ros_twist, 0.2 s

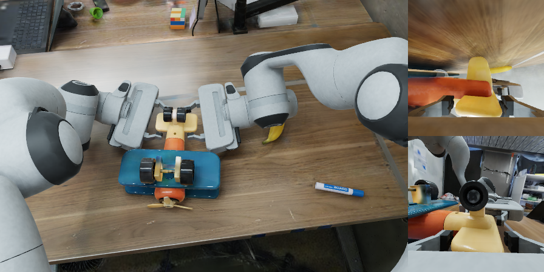R 602 12 79, 3 99 -16, 99 -1 11, 72. L 614 86 78, -33 -93 -16, 93 -34 12, 71. Camera 5 57 882, 56 -8 -82, -14 -99 0

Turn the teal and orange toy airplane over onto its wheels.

right_twist: {linear: {x: -0.003, y: 0.000, z: -0.001}, angular: {x: 0.00, y: 0.00, z: 0.00}}
right_gripper: {position: 0.073}
left_twist: {linear: {x: -0.001, y: -0.006, z: -0.006}, angular: {x: 0.01, y: 0.00, z: -0.02}}
left_gripper: {position: 0.073}
